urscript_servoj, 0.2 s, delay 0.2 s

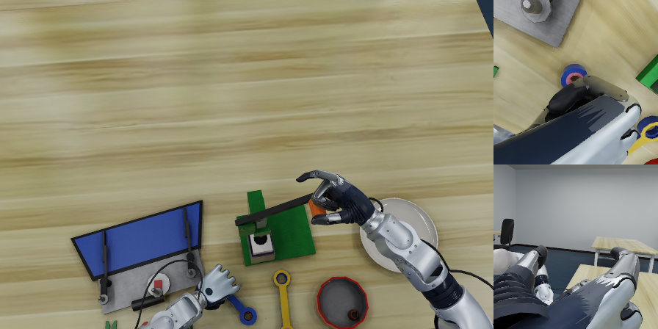R joints -52 -73 28 -16 90 11 7, 293 -53 411, -24 94 25, 97 23 6, 58, tips 17 60 138, 18 132 135, -1 78 86, -15 79 84, -29 84 78. L joints -17 69 -58 -20 45 -2 2, 211 105 32, -4 -12 -99, 67 -74 6, 28, tips -6 79 133, -8 120 132, 4 82 83, 18 84 81, 32 88 73. Camera 71 45 1030, 43 0 -90, -5 -100 -2
servoj([-0.9151, -1.2816, 0.4816, -0.2834, 1.5678, 0.1979, 0.1139]) # right
rq_move(94) # right
set_thumb([0.017, 0.060, 0.138]) # right
set_index([0.018, 0.132, 0.135]) # right
set_middle([-0.001, 0.078, 0.086]) # right
set_ring([-0.015, 0.079, 0.084]) # right
set_little([-0.029, 0.084, 0.078]) # right
servoj([-0.3019, 1.2109, -1.0188, -0.3491, 0.7906, -0.0305, 0.0409]) # left
rq_move(179) # left
set_thumb([-0.006, 0.079, 0.133]) # left
set_index([-0.008, 0.120, 0.132]) # left
set_middle([0.004, 0.082, 0.083]) # left
set_ring([0.018, 0.084, 0.081]) # left
set_little([0.032, 0.088, 0.073]) # left

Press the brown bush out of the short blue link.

rq_move(83) # right
servoj([-0.3069, 1.1750, -1.0374, -0.2962, 0.8176, -0.0449, 0.0639]) # left
rq_move(167) # left
set_thumb([-0.005, 0.080, 0.132]) # left
